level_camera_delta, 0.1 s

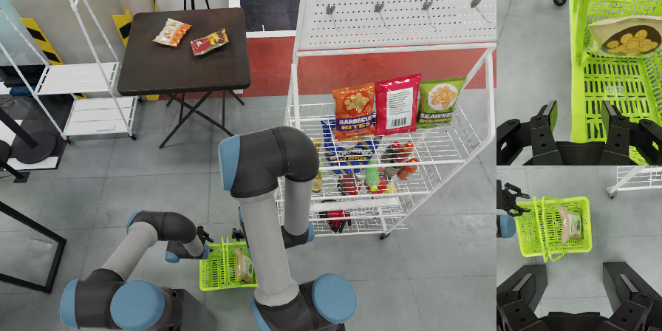R -14 1203 388, -1 100 0, 100 1 -2, 84. L -250 1726 520, 65 76 -6, 3 -11 -99, 48. Camera 1907, -2 85 53, 100 2 0

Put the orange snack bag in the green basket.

R529420500501510500501 L487486500500500500500
